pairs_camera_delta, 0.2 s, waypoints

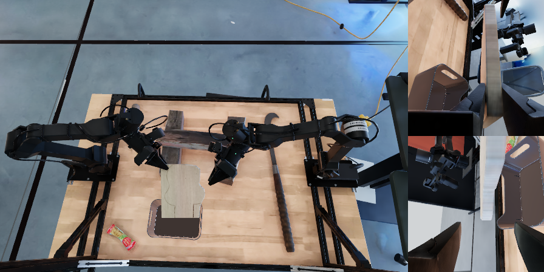R 25 150 809, -64 77 5, -1 -7 100, 43. L -128 103 806, 74 67 6, 1 8 -100, 11. Camera 1027, 0 -42 -91

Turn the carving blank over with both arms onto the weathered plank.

R: position x=-12 y=+15 z=+2 rotation rx=+0.0 ry=-0.1 rz=+0.3 grip=-1 | L: position x=+0 y=+0 z=+0 grip=-11
